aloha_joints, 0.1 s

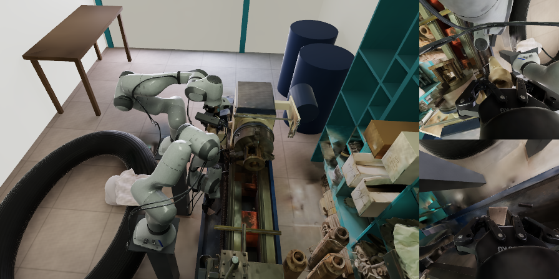R joints 50 43 -1 -141 -19 165 97, 218 -52 182, -12 -29 -95, 44 85 -31, 49. L joints 12 -63 -32 -148 -26 88 -74, 227 147 694, -3 4 -100, -94 33 4, 61. Camera 303 -902 1706, -6 69 -72, 100 9 0
[0.204, -1.092, -0.553, -2.577, -0.455, 1.529, -1.298, 0.70, 0.873, 0.750, -0.015, -2.453, -0.334, 2.888, 1.691, 0.56]

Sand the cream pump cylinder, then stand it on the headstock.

[0.203, -1.096, -0.556, -2.577, -0.455, 1.527, -1.300, 0.25, 0.797, 0.648, 0.057, -2.450, -0.285, 2.719, 1.651, 0.10]
